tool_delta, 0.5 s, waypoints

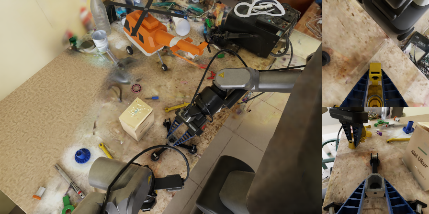R 44 695 244, -66 50 -57, -65 0 76, 34. L -35 711 72, 20 98 3, 15 0 -99, 21. Camera 733, 0 88 48, 100 0 0

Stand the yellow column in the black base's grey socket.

R499500481500500500513 L527480445505515494479
